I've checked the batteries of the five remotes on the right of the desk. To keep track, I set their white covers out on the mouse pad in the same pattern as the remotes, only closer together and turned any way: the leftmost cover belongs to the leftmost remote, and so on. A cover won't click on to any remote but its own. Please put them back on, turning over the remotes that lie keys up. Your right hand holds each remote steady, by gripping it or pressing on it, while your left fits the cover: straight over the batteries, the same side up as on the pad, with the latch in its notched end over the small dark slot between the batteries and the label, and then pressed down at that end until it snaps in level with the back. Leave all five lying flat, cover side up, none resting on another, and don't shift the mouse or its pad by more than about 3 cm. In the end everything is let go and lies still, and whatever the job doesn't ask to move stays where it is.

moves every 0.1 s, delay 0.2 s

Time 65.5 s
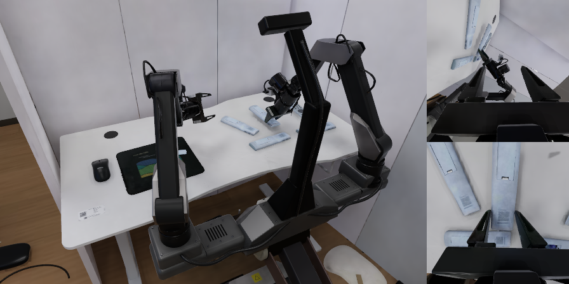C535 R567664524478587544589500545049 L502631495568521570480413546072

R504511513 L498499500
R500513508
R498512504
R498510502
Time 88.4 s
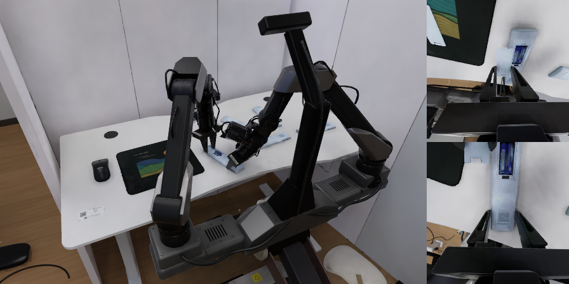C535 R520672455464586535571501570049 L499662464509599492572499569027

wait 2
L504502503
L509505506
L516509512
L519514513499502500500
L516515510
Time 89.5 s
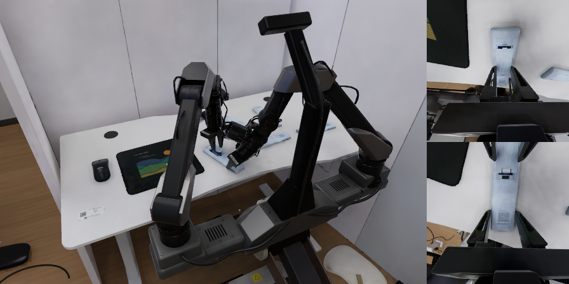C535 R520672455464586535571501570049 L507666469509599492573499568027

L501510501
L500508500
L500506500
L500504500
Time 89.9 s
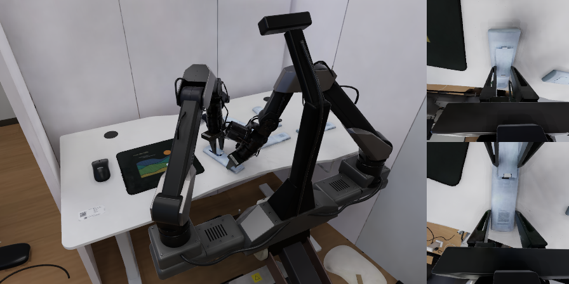C535 R520672455464586535571501570049 L507668469509599492573499568027

L500503500
L500503500
L500503500
L500502500
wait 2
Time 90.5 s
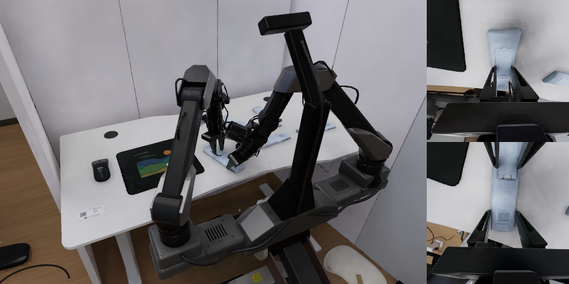C535 R520672455464586535571501570049 L507668469509599492573499568027

L499501499
L498500499
hold
L498501500
L499500500
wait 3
L500500500500500500514
L501500500500500500509
L501495501
L501489501
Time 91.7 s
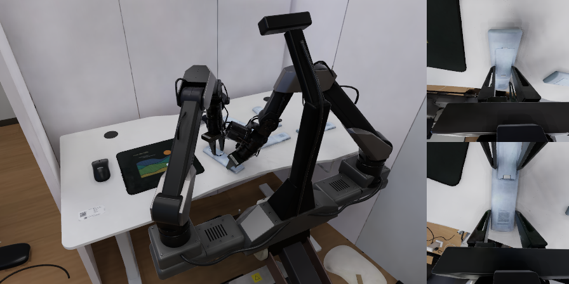C535 R520672455464586535571501570049 L507669469509599491573500568037

L502489500
L502490499
L504492498498500497470
L504493497495500495470
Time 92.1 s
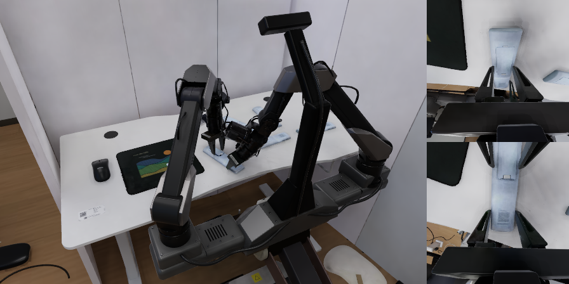C535 R520672455464586535571501570049 L507667469509599491573500568036

L502498500497500497484
L499503501
L499505501
L499506501
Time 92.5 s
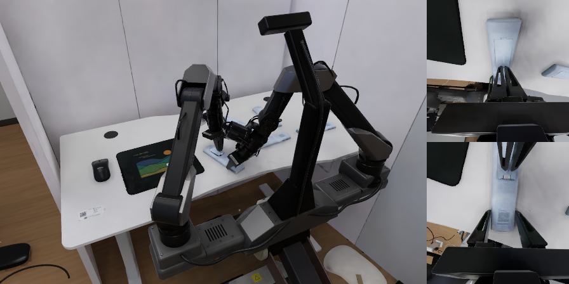C535 R520672455464586535571501570049 L509666468513598486573500568004

L499507501
L499508500
L499507500
L498507500
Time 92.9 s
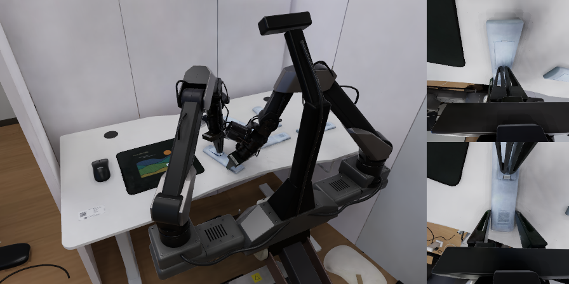C535 R520672455464586535571501570049 L509668468513598487573500568004

L499507500
L499506500
L499505500
L499505500
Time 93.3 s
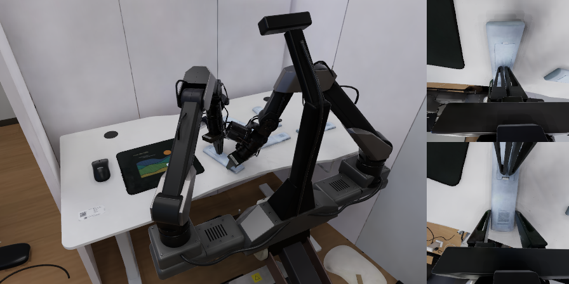C535 R520672455464586535571501570049 L509669468513598487573499568004

L499505500
L499505500
L499505500
L499505500
L499505500
L499505500
L499499500
L498492501
L492481501500500500540
L486471501501501500540
R503493500 L470478494504503502532
R506486500 L456487488507505504513
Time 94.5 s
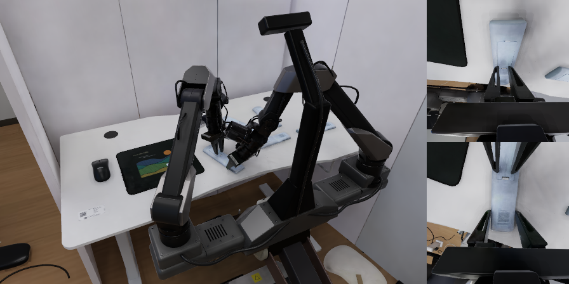C535 R520672455464586535571501570049 L505664466512598485575501566041

R517475508500502500490 L443494478507506505500
R525468516500503501490 L438495475508506504500
R538476535500506502490 L441494477508505504500
R547490550500509502490 L446494479507504504500
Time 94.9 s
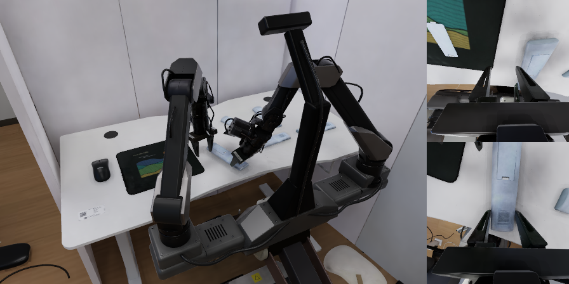C535 R526665457466587536572500569049 L488665459506599491582500558050

R554499558501511500490 L457495484506503503500
R554498557501510500490 L464496487505501503500
R552497556500510501490 L475496492504501502500
R553497557500511502490 L483496495503500501500
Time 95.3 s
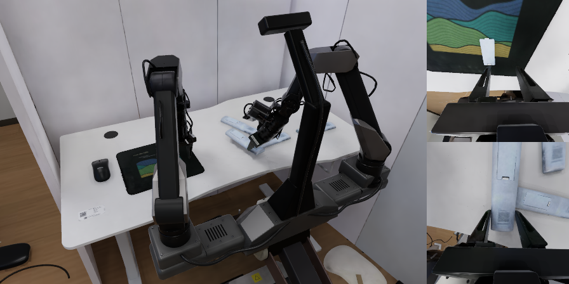C535 R548663479470587539579500561049 L470665452501600498586500552050

R553497558501512502490 L491497499
R554497558501512501490 L495497500
R554497558501511501490 L498497501
R554497559501512501490 L498497502
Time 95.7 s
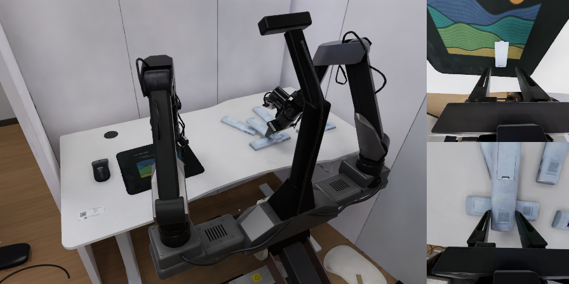C535 R565663497475587542585500552049 L467664450500600499586500552050

R554497560501512501490 L498497502
R554497559501511501490 L498497502
R554498557501511500490 L499498501
R552499555501511500490
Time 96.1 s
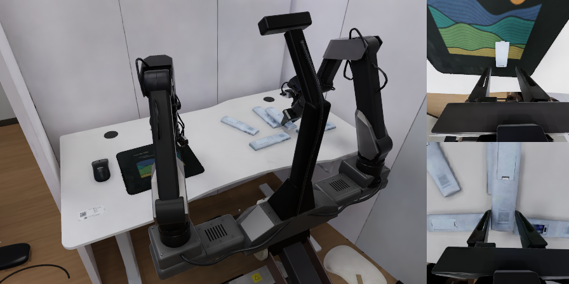C535 R585662519479587545591501541049 L467664450500600500585500552050

R544499548501509500490
R538499542501508500490
R527504530501505501490
R519509522501504501490
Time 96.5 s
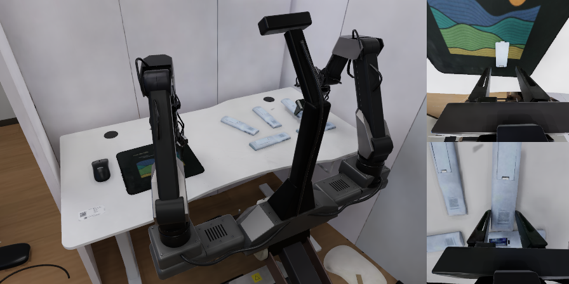C535 R603663537485587547595500530049 L467664450500600500586500552050

R510515512
R504517508
R501516504
R501515502
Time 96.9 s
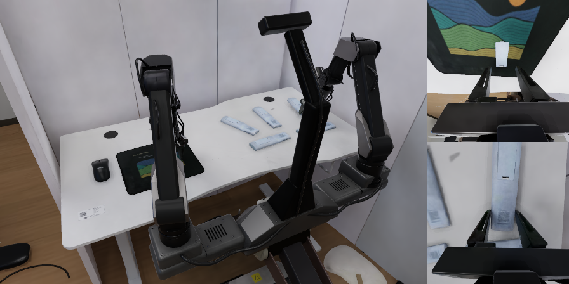C535 R607668543486587548596501527049 L467664450500600500586500552050

R501508502
R501502502
hold
hold
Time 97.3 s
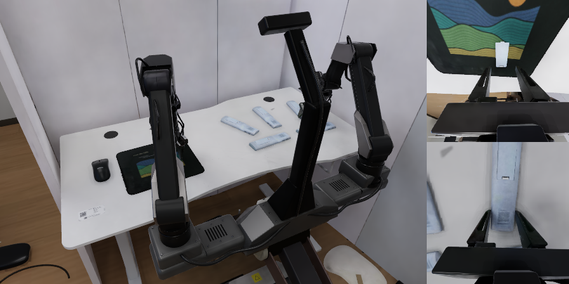C535 R607672543486587548596501527049 L467664451500600500586500552050

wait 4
R500499501501500500520
R500500500501500500520
R500500499500500500514
hold
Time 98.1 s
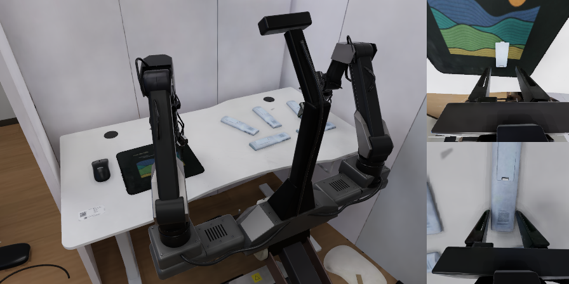C535 R608671544486586549596501527066 L467664451500600500586500552050

hold
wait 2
R500493500
R500486500
R501475497500495500500
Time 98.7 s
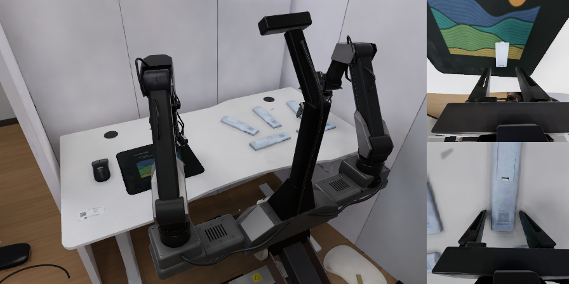C535 R608671542486587548596501527067 L467664451500600500586500552050

R502467495501490500500
R505475490502477500500
R506487485502465501500
R511498480500463501500
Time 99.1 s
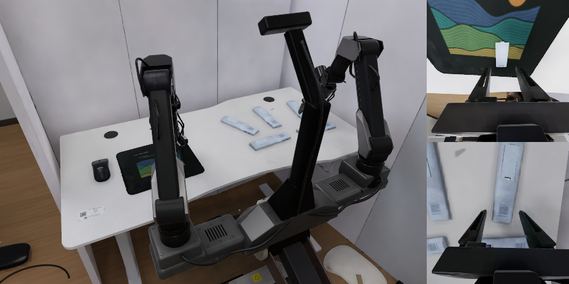C535 R607661540477586546589499546067 L467664451500600500586500552050

R512501478498463500500
R511500480499463500500
R511500481499463500500
R511501480499463500500
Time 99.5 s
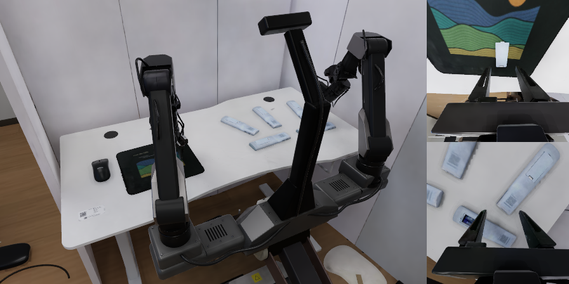C535 R611661530454586522542498591067 L467664451500600500586500552050

R510501480498463500500
R509500481498466501500
R508500484498469501500
R507501487499474500500
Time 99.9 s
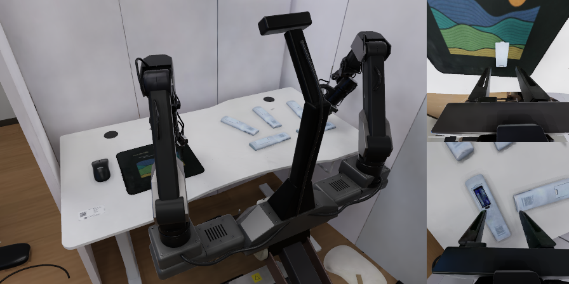C535 R614661522450587498494498600067 L467664451500600500586500552050

R506501490499479499500
R504501492499486500500
R502501495499491500500
R501501498499496499500
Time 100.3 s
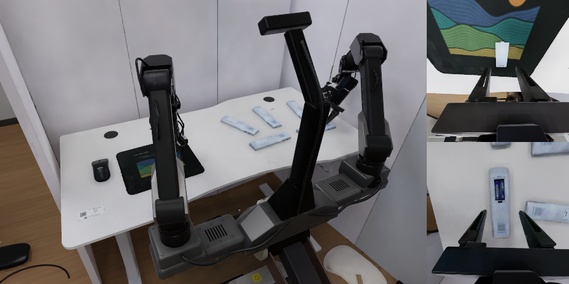C535 R616661517452586482462499593067 L467664451500600500586500552050

hold
hold
hold
hold
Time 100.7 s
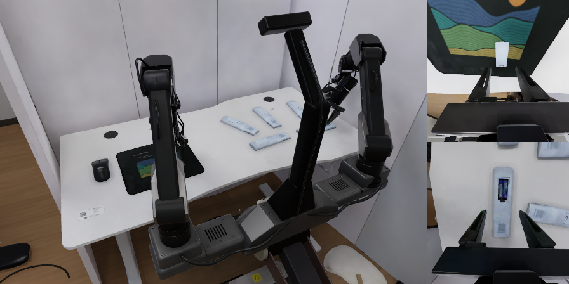C535 R617661517453586481460499592067 L467664451500600500586500552050

R500508499 L500505500
R500515499500501500500 L500511499
R500521499 L500516498
R499522499 L500520496
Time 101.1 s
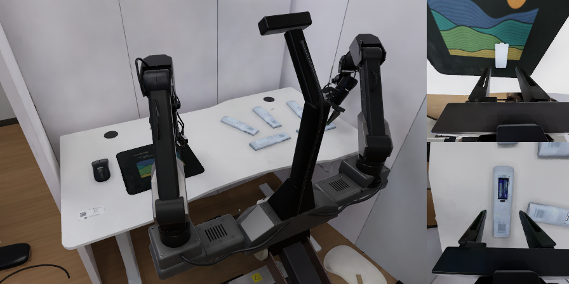C535 R617663518454587481461499592067 L467665451500600502585499552050

R499519499 L500519496
R499516499 L500518496
R498509500 L500515497
R498504500 L500514497
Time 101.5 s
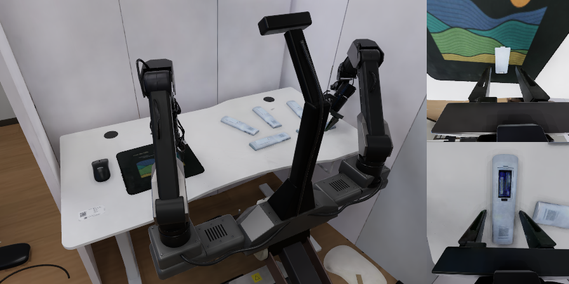C535 R617671517454586481461500592067 L467671451500600502585499552050

R498501500501500500469 L500509497499501500472
R499500500501500500469 L500505497499501500472
R499500501500500500480 L502505498499500499483
R499500501500500500488 L503505498499500499494
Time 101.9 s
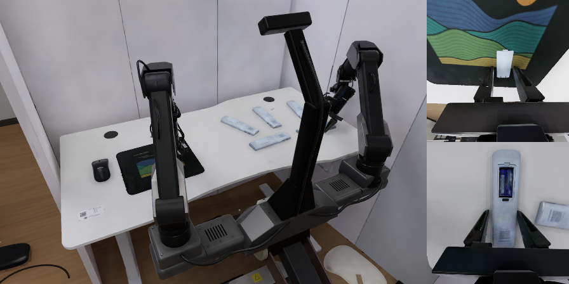C535 R617672517453586481462500592049 L466673451499600502586500552027

R499500501500500500488 L503505498499500499494
R499500500500500500488 L503505498499500499494
L503505498499500499505
L503505498
L503505498
L503505498
L503505498
L503505498
L503505498
L503505498
R500492500 L503504498
R499485500 L503502498
R489475495501503500490 L503499498
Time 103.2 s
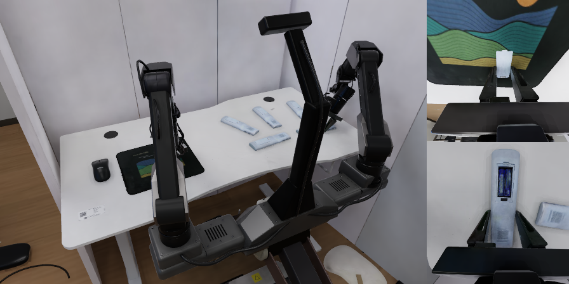C535 R617671517453586480462500592049 L466673451499600502586500552027

R479467491501506500490 L503496498
R459476479501511501490 L503492499
R445490472502517501490 L503489499
R436498463501517501490 L506486503500499500500
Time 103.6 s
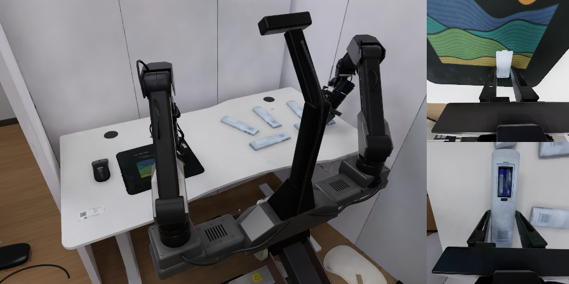C535 R606662513452587488477501597049 L466671450500600501586500552027

R435498461501516501490 L509485504499498499500
R435499462502515500490 L513487506498496498500
R435499462502515500490 L516490507497493498500
R435499462502515501490 L517495507497493498500
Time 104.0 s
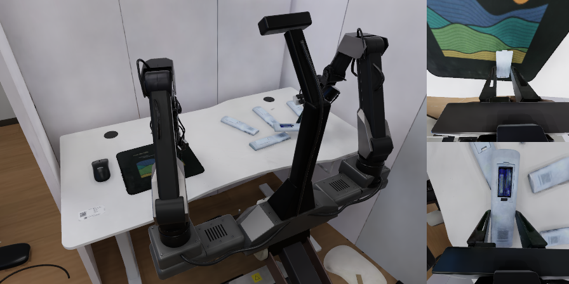C535 R581663499451587502507501600049 L469666452501600499582500557027

R435499462502515501490 L518498506497494497500
R434499462502515501490 L516500504496495498500
R433499462501515501490 L515501504497495498500
R433501462501515501490 L514501503497496498500
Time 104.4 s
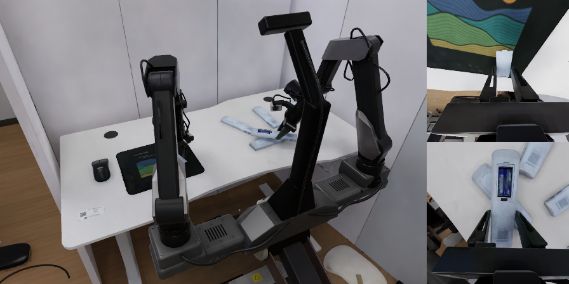C535 R560663487453587515532501595049 L474664454504600497577499564027

R431500463502515501490 L512501502497497498500
R433500463501514501490 L510501502498497499500
R436500465500514500490 L509501501498498499500
R445500471500513500490 L507501500
